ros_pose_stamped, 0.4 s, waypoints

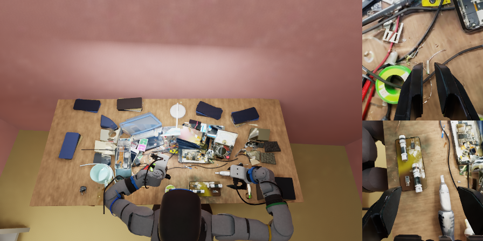R 195 -204 132, 6 64 -77, 99 -10 -1, 69. L 251 97 37, 52 -15 -84, -28 -96 0, 13. Camera 11 16 1092, 43 1 -90, 4 -100 1
right_pose: {position: {x: 0.1948, y: -0.2039, z: 0.1319}, orientation: {x: -0.699, y: -0.628, z: -0.249, w: 0.234}}
right_gripper: {position: 0.0694}
left_pose: {position: {x: 0.2507, y: 0.0973, z: 0.0369}, orientation: {x: 0.950, y: -0.136, z: 0.279, w: 0.041}}
left_gripper: {position: 0.0134}

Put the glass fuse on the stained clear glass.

right_pose: {position: {x: 0.1946, y: -0.2037, z: 0.1320}, orientation: {x: -0.699, y: -0.628, z: -0.249, w: 0.234}}
right_gripper: {position: 0.0699}
left_pose: {position: {x: 0.2525, y: 0.0991, z: 0.0077}, orientation: {x: 0.952, y: -0.122, z: 0.278, w: 0.038}}
